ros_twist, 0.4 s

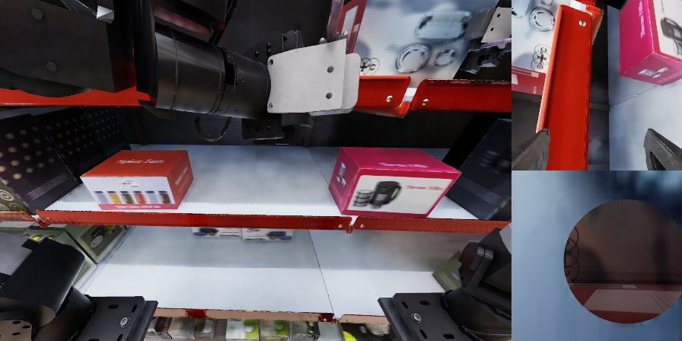R 405 -446 739, 87 48 -12, 15 -2 99, 70. L 163 -44 646, 57 -79 -23, -39 -1 -92, 64. Camera -94 29 691, 85 -1 -53, -1 -100 1

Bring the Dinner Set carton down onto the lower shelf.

right_twist: {linear: {x: 0.009, y: 0.073, z: -0.001}, angular: {x: 0.02, y: 0.05, z: 0.12}}
right_gripper: {position: 0.070}
left_twist: {linear: {x: 0.031, y: 0.055, z: 0.097}, angular: {x: -0.04, y: -0.05, z: -0.03}}
left_gripper: {position: 0.060}
